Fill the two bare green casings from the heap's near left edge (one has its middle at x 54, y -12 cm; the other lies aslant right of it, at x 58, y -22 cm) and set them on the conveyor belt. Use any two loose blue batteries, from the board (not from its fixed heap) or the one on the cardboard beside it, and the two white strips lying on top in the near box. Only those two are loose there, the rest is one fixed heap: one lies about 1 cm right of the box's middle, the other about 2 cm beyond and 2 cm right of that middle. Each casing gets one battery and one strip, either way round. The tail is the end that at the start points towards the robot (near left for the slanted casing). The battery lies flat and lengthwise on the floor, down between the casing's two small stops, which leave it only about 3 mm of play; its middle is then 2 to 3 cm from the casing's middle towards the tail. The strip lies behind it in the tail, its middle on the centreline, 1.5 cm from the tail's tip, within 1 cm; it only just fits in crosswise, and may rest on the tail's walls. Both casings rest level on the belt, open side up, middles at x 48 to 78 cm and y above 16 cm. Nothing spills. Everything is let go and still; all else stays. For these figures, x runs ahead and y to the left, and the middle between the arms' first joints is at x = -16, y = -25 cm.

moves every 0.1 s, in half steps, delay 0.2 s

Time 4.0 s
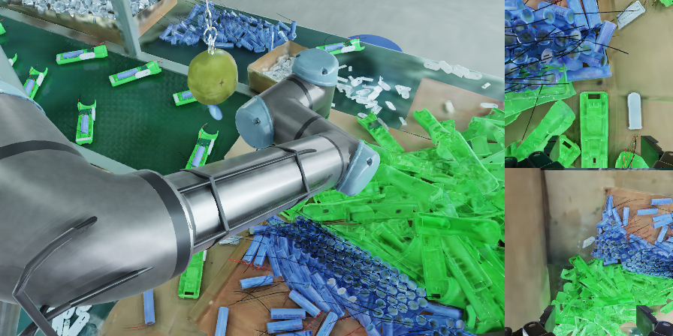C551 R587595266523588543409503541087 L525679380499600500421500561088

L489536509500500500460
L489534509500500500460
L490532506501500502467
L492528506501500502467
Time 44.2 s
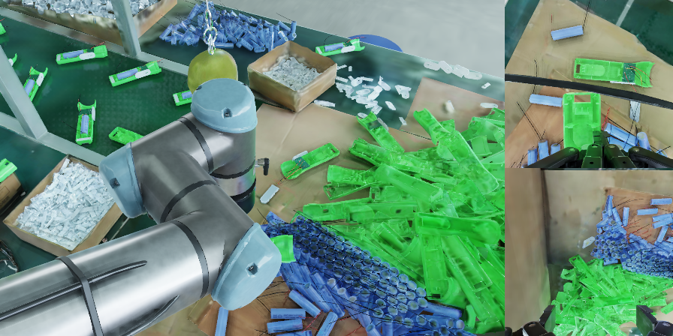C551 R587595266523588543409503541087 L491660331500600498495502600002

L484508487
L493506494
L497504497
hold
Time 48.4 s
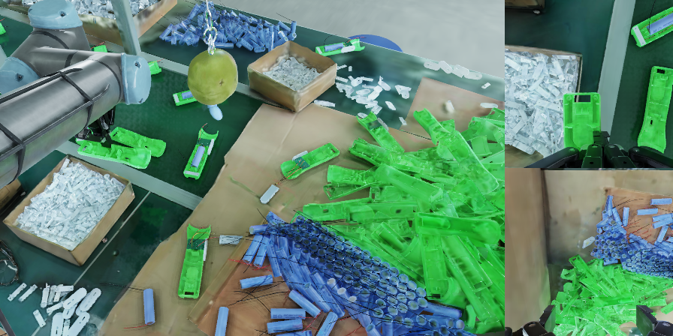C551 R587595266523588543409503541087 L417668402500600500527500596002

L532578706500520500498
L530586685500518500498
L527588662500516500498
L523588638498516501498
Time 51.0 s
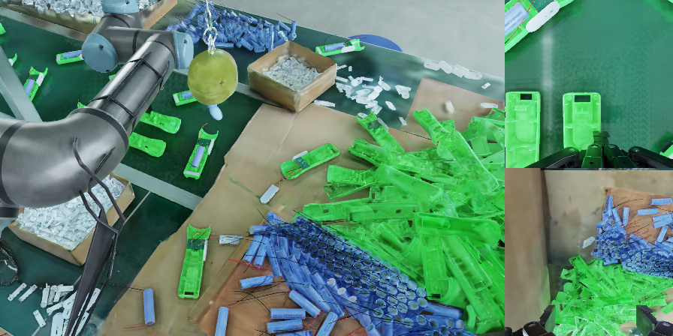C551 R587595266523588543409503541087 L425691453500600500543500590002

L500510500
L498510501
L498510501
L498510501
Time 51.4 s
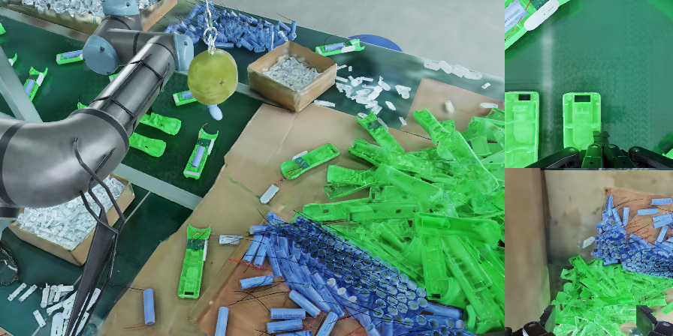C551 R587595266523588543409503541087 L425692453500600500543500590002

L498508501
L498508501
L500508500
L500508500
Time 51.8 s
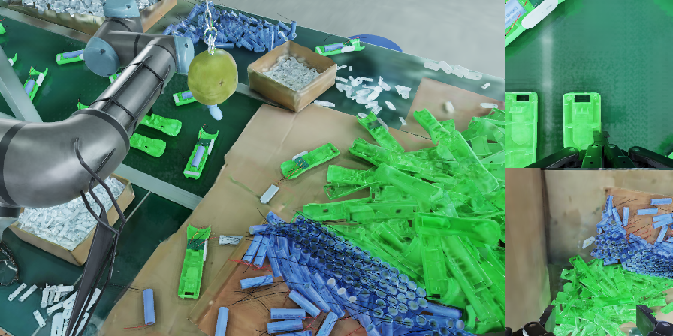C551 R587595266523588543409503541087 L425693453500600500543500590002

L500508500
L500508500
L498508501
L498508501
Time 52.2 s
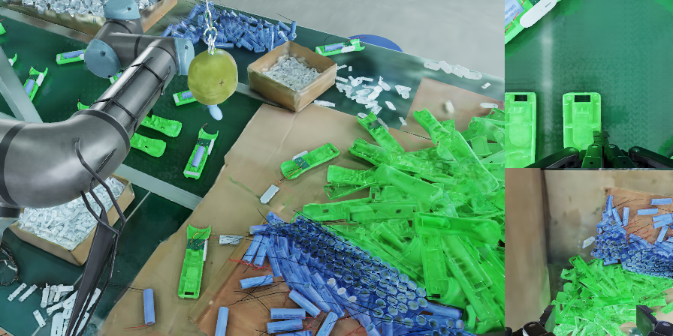C551 R587595266523588543409503541087 L425694453500600500543500590002

L498506501
hold
hold
hold
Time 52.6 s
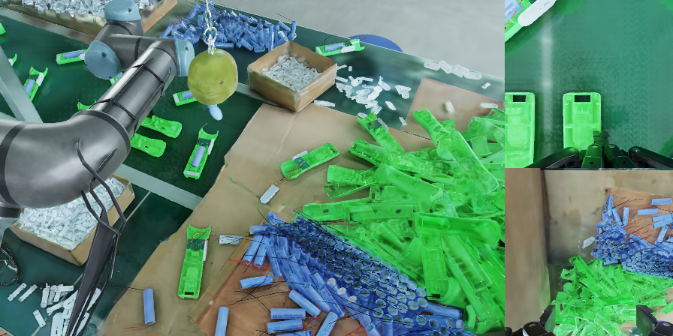C551 R587595266523588543409503541087 L425695453500600500543500590002

hold
L499500498500500500514
L499500498500500500513
L499500498500500500513
L500498500500500500513
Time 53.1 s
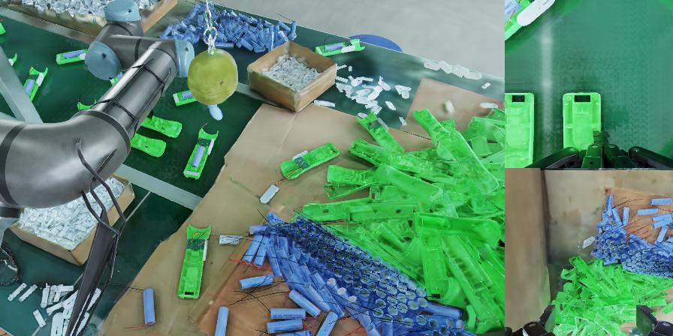C551 R587595266523588543409503541087 L425696453500600500543500590002

L501496502
L501494502
L501494502
L501494502
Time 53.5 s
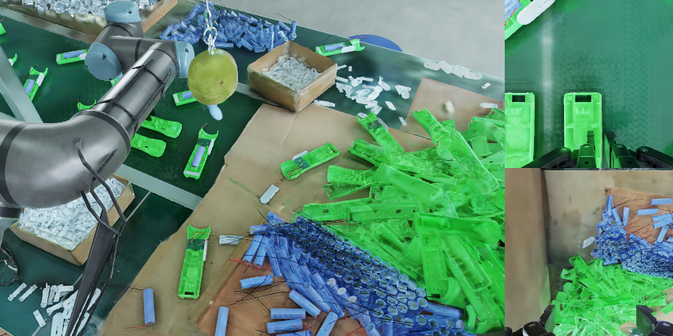C551 R587595266523588543409503541087 L425696453500600500543500590015

L501494502
L501496502
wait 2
L500488500
L500476500
L500464500
L500454500
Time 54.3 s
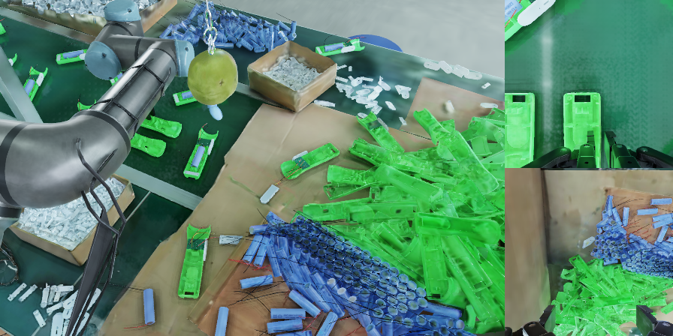C551 R587595266523588543409503541087 L425695453500600500543500590015

L500450500
L500460500
L500472500
L500482500
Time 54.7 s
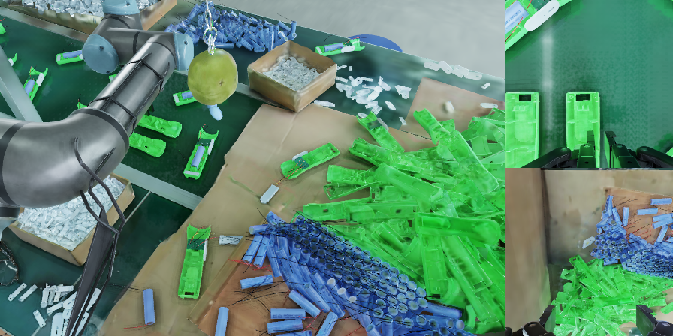C551 R587595266523588543409503541087 L425691453500600500543500590015

L500490500
L500494500
hold
hold
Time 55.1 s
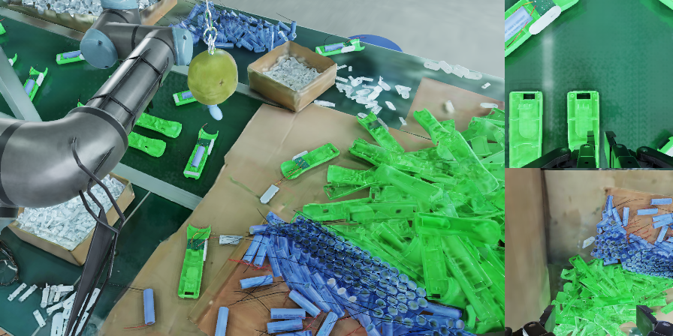C551 R587595266523588543409503541087 L425688453500600500543500590015

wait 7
L498500496500498500500
L494496492500492500500
L490486480500482500500
L484474466503470501500
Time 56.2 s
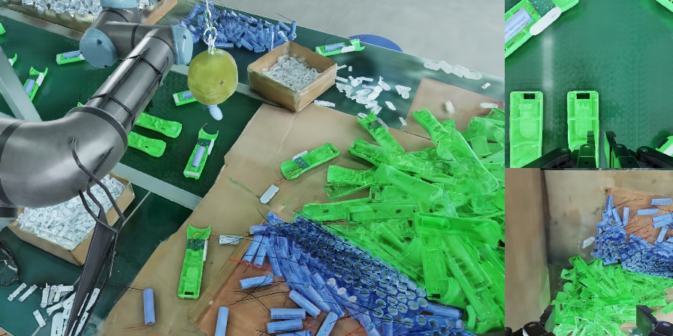C551 R587595266523588543409503541087 L425688453500600500543500590015

L475464450504458500500
L470456432506446500500
L461450412508436499500
L457448392508426499500
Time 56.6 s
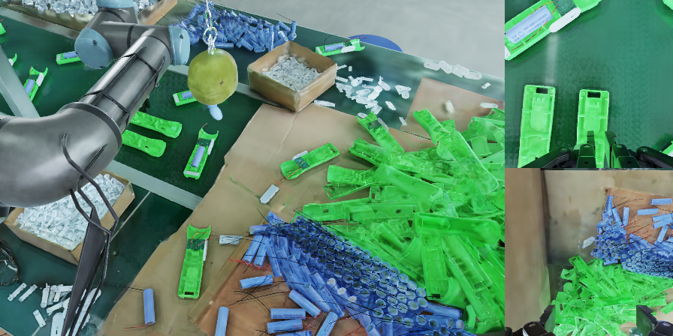C551 R587595266523588543409503541087 L423685449500600501533499594015

L453448372510418498500
L449450352510412498500
L446454334512408497500
L444462315512404497500
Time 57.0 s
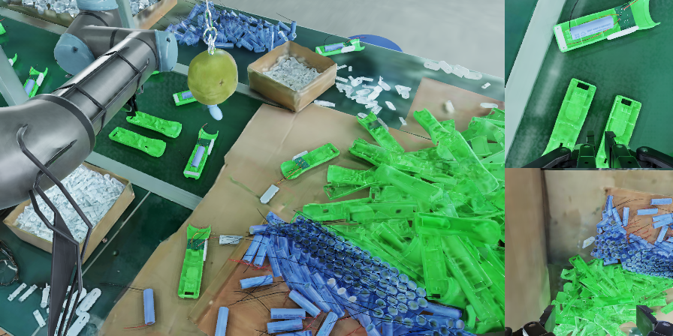C551 R587595266523588543409503541087 L419679438500600504504496600015

L445470302513404495500
L446480293513404495500
L448490288512406493500
L451498289512408493500
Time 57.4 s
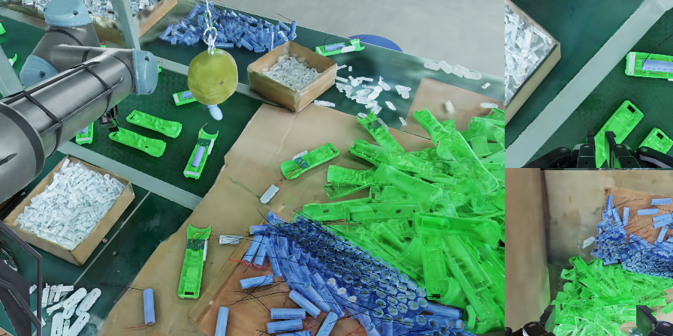C551 R587595266523588543409503541087 L412674417498600509466491594015

L455506293511414491500
L460512304511420491500
L464516320510430492500
L469518344508440494500
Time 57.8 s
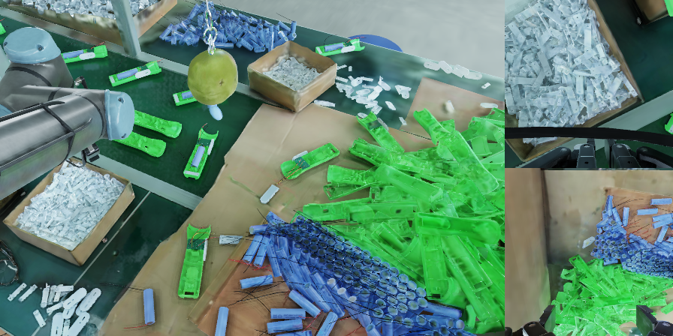C551 R587595266523588543409503541087 L406673392497599513433488573015

L476518371507452495500
L483514407505464496500
L488510440503476497500
L492506466502486499500
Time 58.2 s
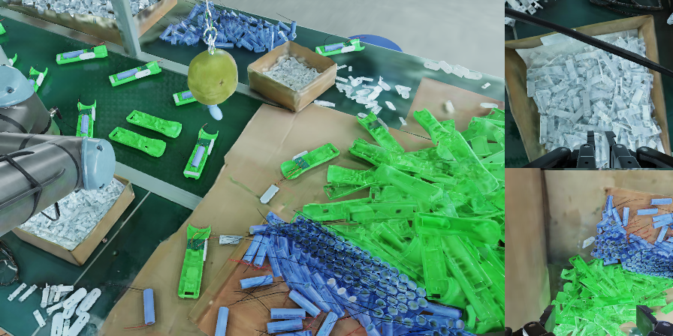C551 R587595266523588543409503541087 L403675372496599516416488553015

L495504483502494499500
L497502493
L498502496
hold
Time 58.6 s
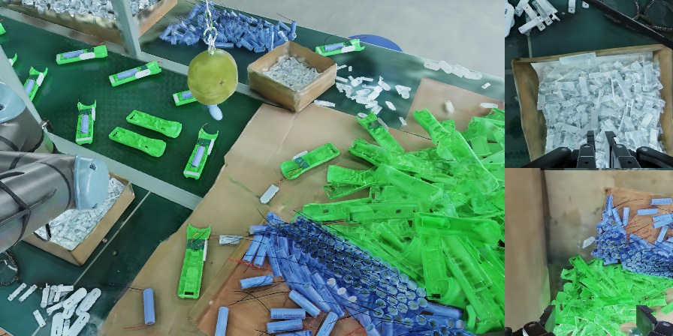C551 R587595266523588543409503541087 L402676367496599517412488546015

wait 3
L500510500
L500518500
L500526500
L498530501
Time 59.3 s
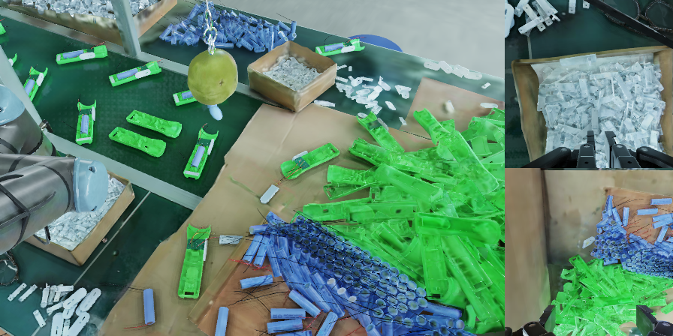C551 R587595266523588543409503541087 L402676367496598517412488546015

L499532503
L499530503
L501528502
L501526502
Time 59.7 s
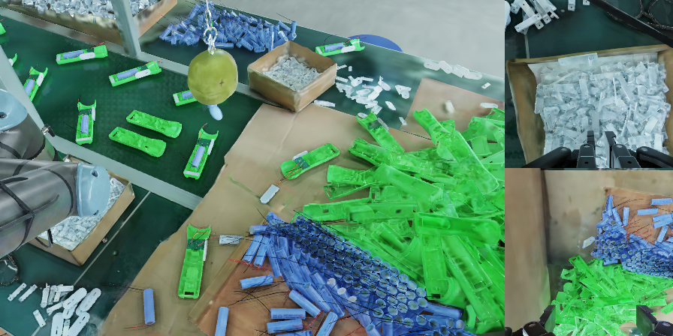C551 R587595266523588543409503541087 L401679367496598517412488546015

L500524500
L500522500
L500520500
L500518500
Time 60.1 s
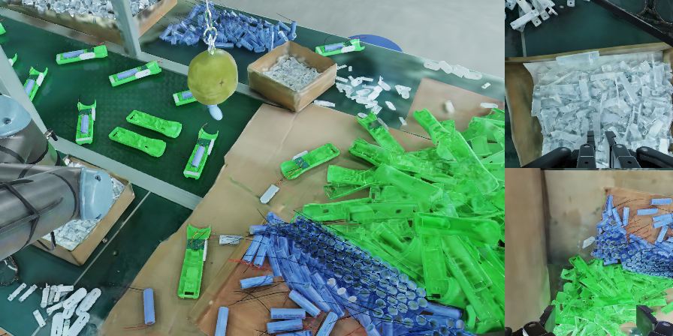C551 R587595266523588543409503541087 L401682367496598517412488546015

L501518502
L501516502
L500512500
L500512500
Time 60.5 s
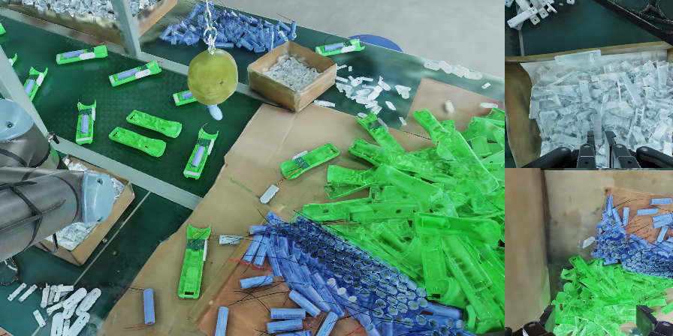C551 R587595266523588543409503541087 L401684367496598517412488546015

L500510500
L500510500
L500510500
L501510502
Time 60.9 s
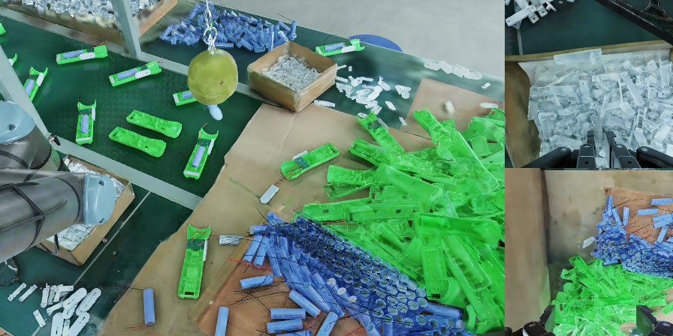C551 R587595266523588543409503541087 L401685367496598517412488546015

L501512502
L501512502
L501512502
L500512500
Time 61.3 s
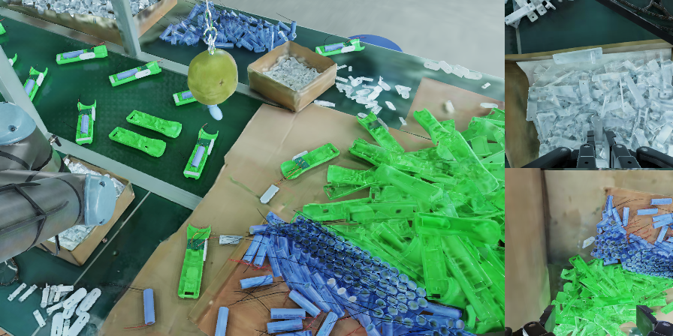C551 R587595266523588543409503541087 L401686367496598517412488546015

L500510500
L498510501
L498508501
L500506500
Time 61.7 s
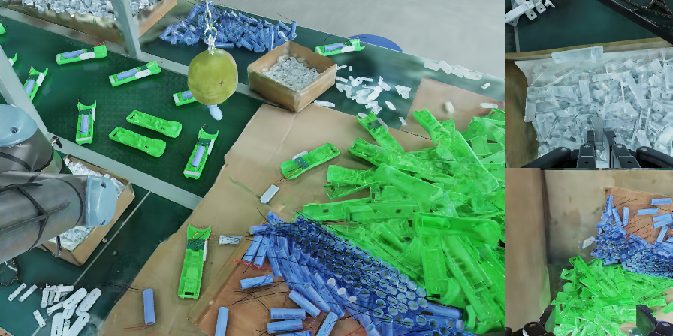C551 R587595266523588543409503541087 L401687367496598517412488546015

L500506500
L500504500
hold
hold
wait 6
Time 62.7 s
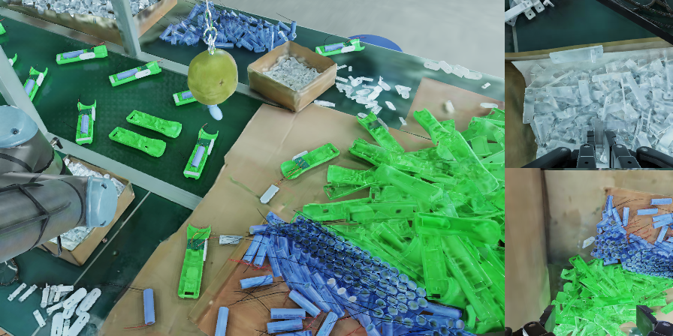C551 R587595266523588543409503541087 L401688367496598517412488546015

L500500500500500500485
L500500500500500500485
L500500500500500500485
hold
L500498500500500500494
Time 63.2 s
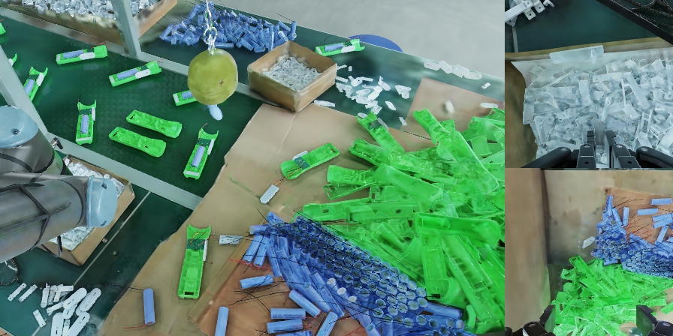C551 R587595266523588543409503541087 L401688367496598517412488546010

L500498500500500500494
L500498500500500500494
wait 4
L500486500
L500476500
L500464500
L502458499
L502454499
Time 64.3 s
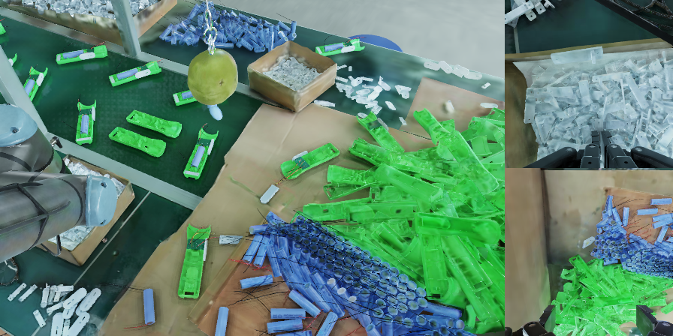C551 R587595266523588543409503541087 L401687367496598517412488546006

L501452497
L501452497
L501452497
L502452499
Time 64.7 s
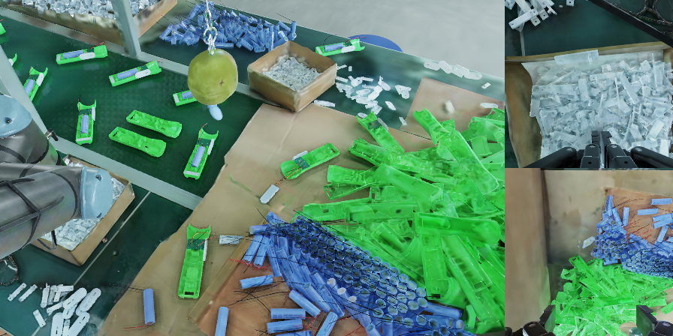C551 R587595266523588543409503541087 L401682367496598517412488546006

L502452499
L502450499
L502450499
L501450497
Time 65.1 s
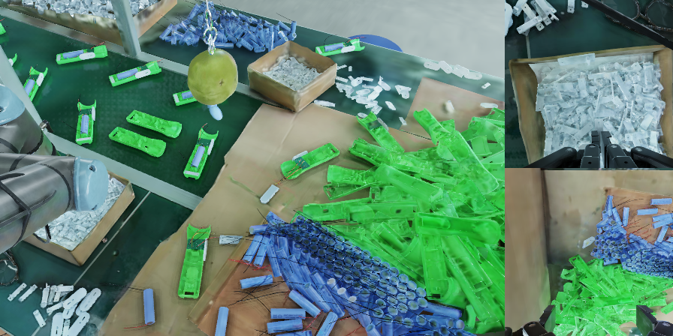C551 R587595266523588543409503541087 L401676367496598517412488546006

L501452497
L502464499
L502476499
L502488499
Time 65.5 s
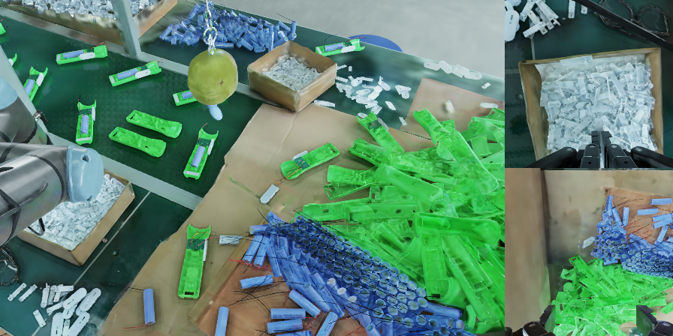C551 R587595266523588543409503541087 L401670367496598517412488546006

L502494499
hold
L501498508
L503498529
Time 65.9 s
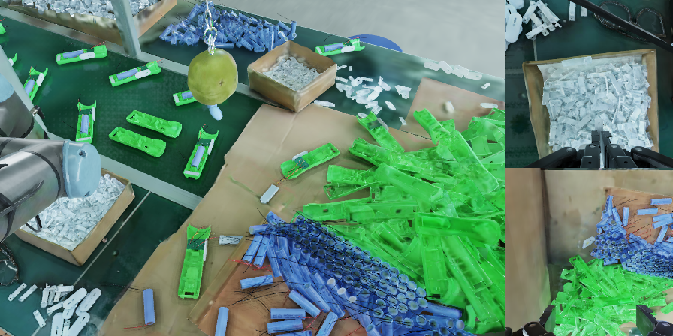C551 R587595266523588543409503541087 L401668366496598517412488546006

L505496563496500500494
L507498601493498499494
L510502639490498498494
L511508671488498498494
L513520696488496496494
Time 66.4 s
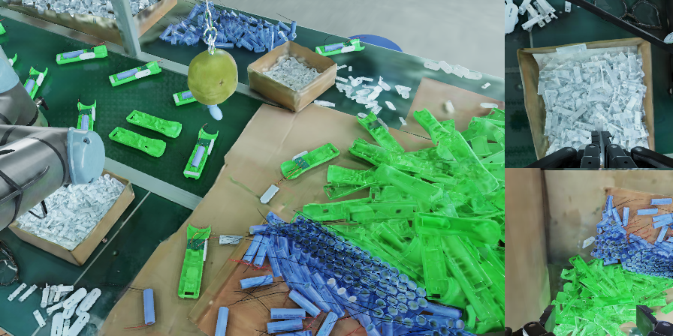C551 R587595266523588543409503541087 L402667373496599516412489546006

L512532712486496497494
L511548719485496495494
L510564717485496495494
L508578707485496495494
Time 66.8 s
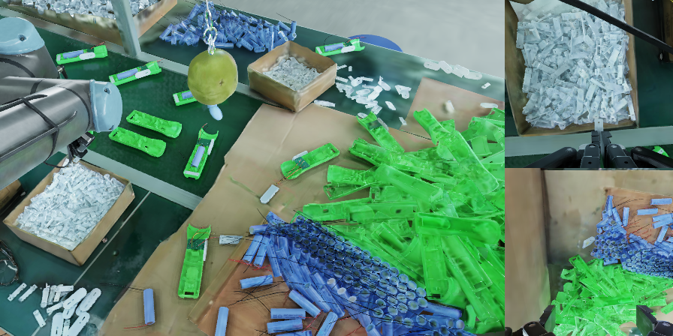C551 R587595266523588543409503541087 L403668395497599511411492546006

L507588688485496495494
L504592665488496496494
L503590637488496496494
L502580610490496498494
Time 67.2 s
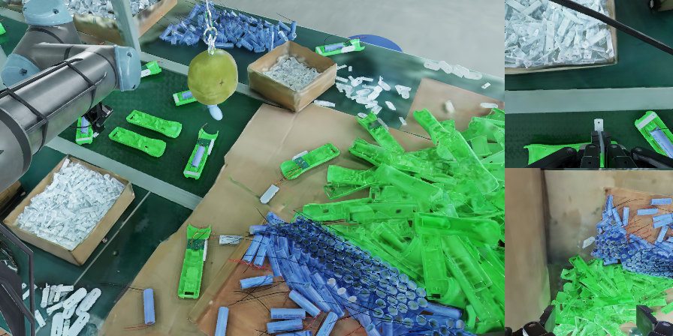C551 R587595266523588543409503541087 L405676420499600505411497545006

L502564577493498499494
L501544549
L501528528
L501518513
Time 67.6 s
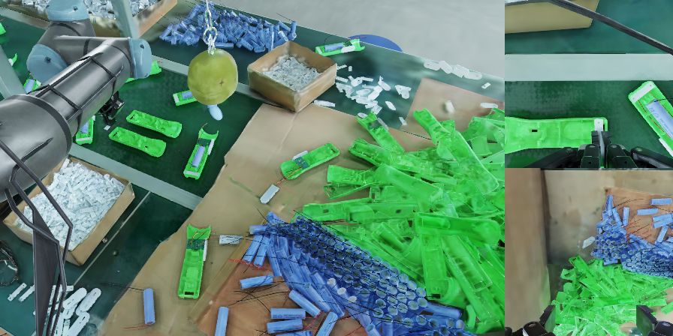C551 R587595266523588543409503541087 L405685435500600501410499544006

L500512506
L501508502
L500506500
L500506500
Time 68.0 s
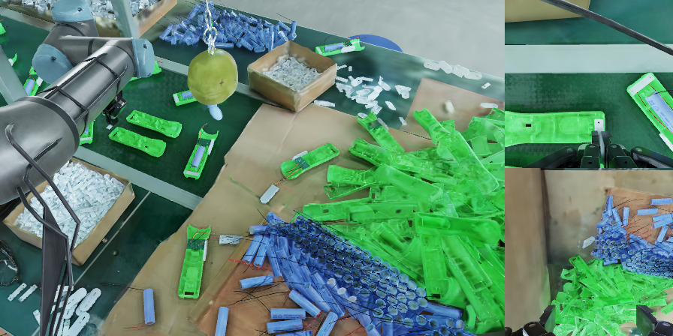C551 R587595266523588543409503541087 L405687437500600500410500544006

L500506500
L500506500
L500506500
L500506500
L500506500
L500504500
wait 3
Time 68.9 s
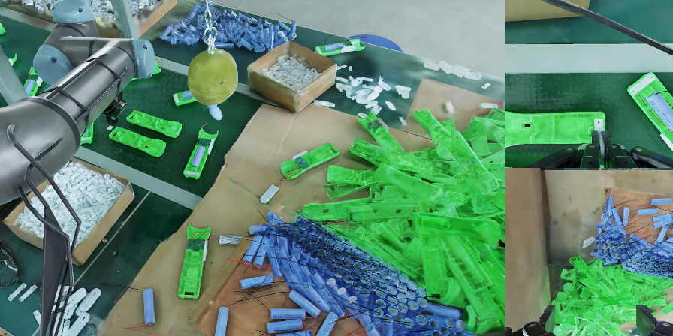C551 R587595266523588543409503541087 L405687437500600500410500544006

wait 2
L500504500
L500506500
L500510500
L499514498
L499516498
L499516498
L499514498
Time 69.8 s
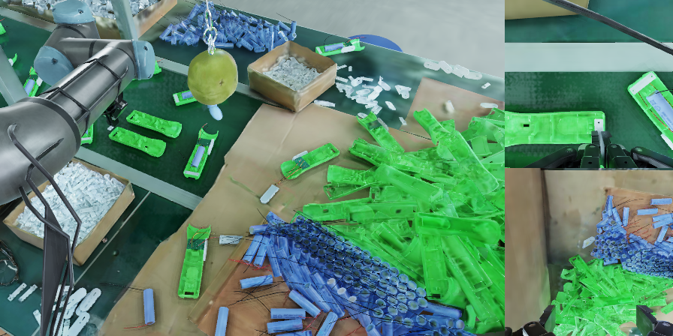C551 R587595266523588543409503541087 L405688437500600500410500544006

L499514498
L499512498
L499512498
L499512498
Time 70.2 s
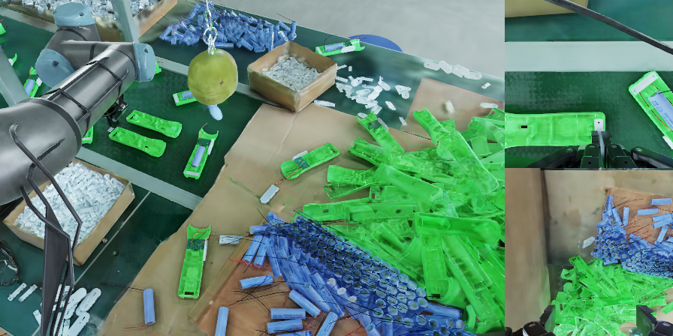C551 R587595266523588543409503541087 L405690437500600500410500543006

L499512498
L500512496
L500512496
L500512496
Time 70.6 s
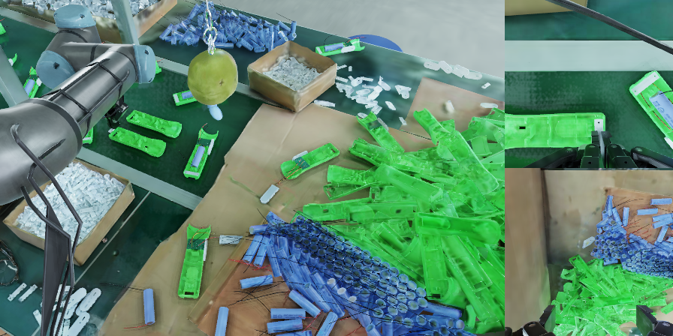C551 R587595266523588543409503541087 L405691437500600500410500543006

L499512498
L499512498
L499510498
L499508498
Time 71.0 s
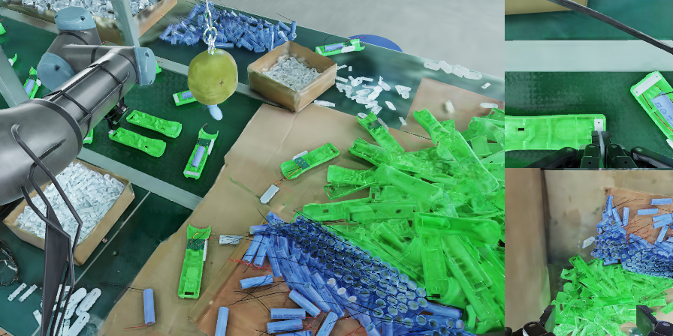C551 R587595266523588543409503541087 L405692437500600500410500543006

L499506498
L501504497
hold
L501502497500500500514
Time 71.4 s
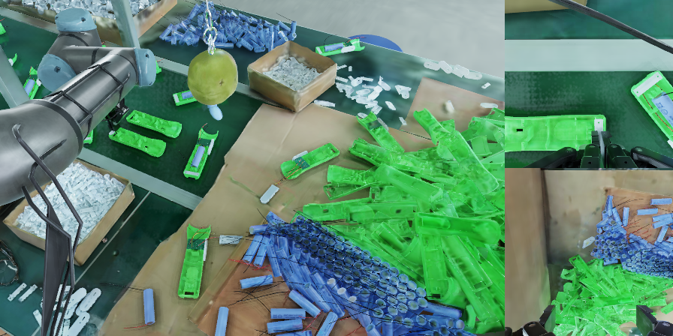C551 R587595266523588543409503541087 L405692437500600500410500543006

L499500498500500500507
L500500500500500500507
L500498500500500500507
hold
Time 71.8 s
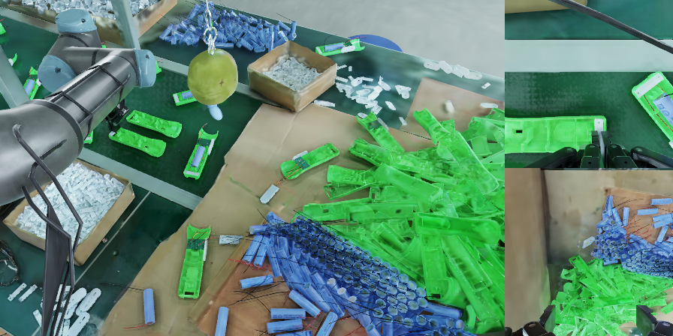C551 R587595266523588543409503541087 L405693437500600500410500543010

hold
hold
hold
hold
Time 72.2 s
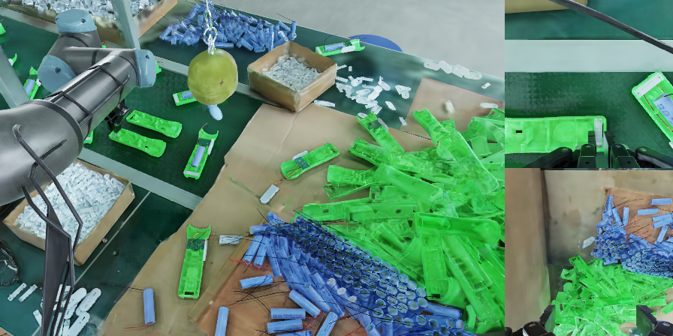C551 R587595266523588543409503541087 L405693437500600500410500543013

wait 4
L500490500
L500480500
L500470500500500500540
L500462500500500500540
L500468500500500500540
L500476500500500500540
L500486500500500500540
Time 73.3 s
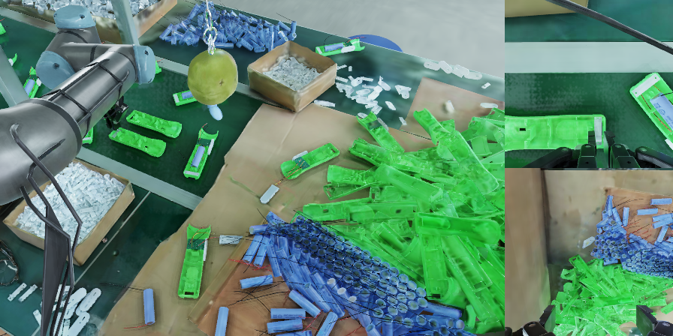C551 R587595266523588543409503541087 L405690437500600500410500543020

L500492500500500500540
L500496500500500500535
L500498500500500500535
L500500500500500500522
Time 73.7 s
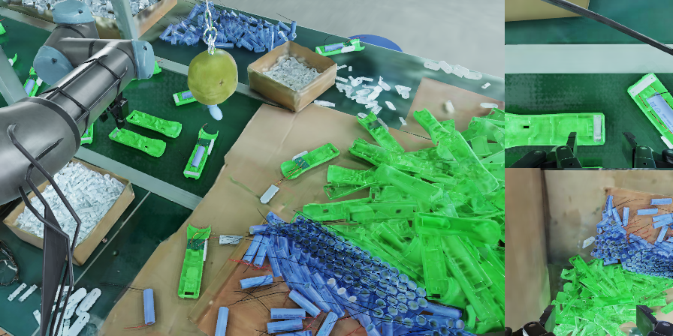C551 R587595266523588543409503541087 L405688437500600500410500543059

L500502500500500500507
hold
hold
hold
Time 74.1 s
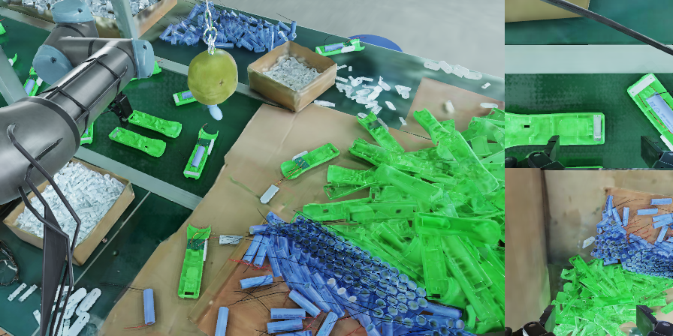C551 R587595266523588543409503541087 L405688437500600500410500543087

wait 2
L502498495
L506488478500508500500
L511472454500516500500
L518452423500528500500
L526438392500540500500
L529428358500550500500
L532426326500558500500
